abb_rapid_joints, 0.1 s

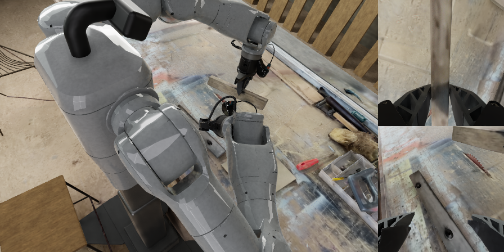R joints -77 -36 49 -127 52 49 11, 299 -22 115, 19 67 -72, 84 -49 -23, 78. L joints -4 -92 58 -36 -76 35 -66, 508 62 91, -19 -8 -98, -93 -31 21, 20. Camera -105 -416 840, 36 49 -79, 81 -59 1
T_ROB_R: MoveAbsJ [-77.5,-35.8,48.6,-126.5,52.3,49.1,11.0], vmax, fine, tool0;
T_ROB_R: g_MoveTo 77.7;
T_ROB_L: MoveAbsJ [-4.5,-91.8,58.1,-36.1,-75.8,35.1,-66.5], vmax, fine, tool0;
T_ROB_L: g_MoveTo 20.0;

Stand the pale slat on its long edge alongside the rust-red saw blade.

T_ROB_R: MoveAbsJ [-65.6,-36.6,39.0,-123.6,41.4,50.9,22.4], vmax, fine, tool0;
T_ROB_R: g_MoveTo 78.8;
T_ROB_L: MoveAbsJ [-6.6,-91.0,59.7,-40.4,-71.4,26.4,-62.2], vmax, fine, tool0;
T_ROB_L: g_MoveTo 0.0;
